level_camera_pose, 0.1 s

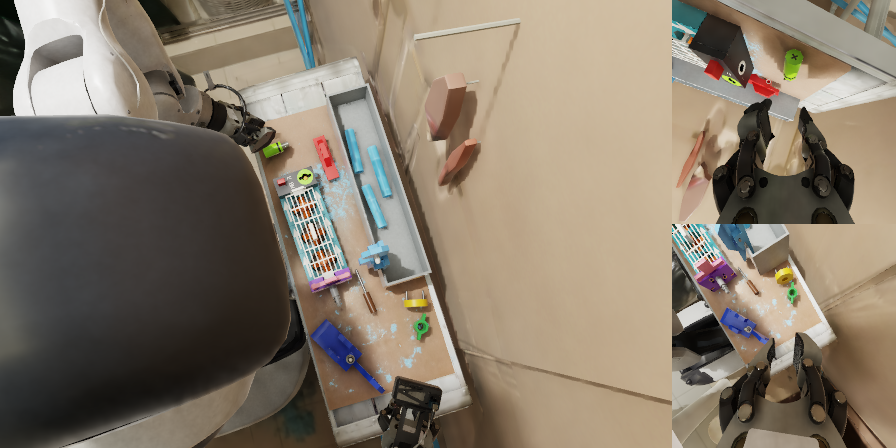R 127 897 -129, 16 76 63, 97 0 -25, 25. L -150 971 376, 65 76 4, -44 33 83, 34. Camera 1056, 0 98 19, 100 0 0
R532724218516576563597500475025 L463743344565576504456533583034

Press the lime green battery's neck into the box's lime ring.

R532724218516576563597500475026 L462746343564576513459519589034
